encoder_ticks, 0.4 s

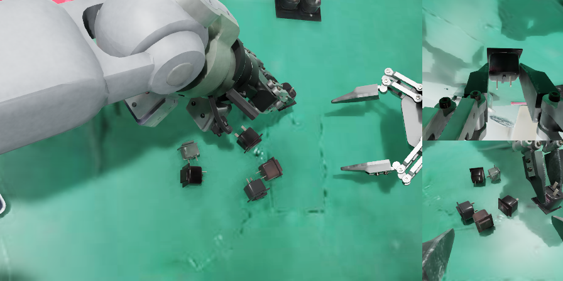R joints -119 -12 59 113 56 9 -45, 324 -128 96, 0 83 -56, 100 0 0, 88. L joints -11 -44 61 -113 92 -41 -2, 390 -67 67, 8 -70 -71, 86 41 -31, 27. Camera 150 213 697, 26 -26 -93, -7 -97 25
698,1909,2717,3336,2687,2148,1537,88,1919,1543,2743,764,3095,1581,2026,27

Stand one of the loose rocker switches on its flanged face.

698,1909,2717,3336,2687,2148,1537,88,1828,1487,2864,864,3449,1737,1730,0
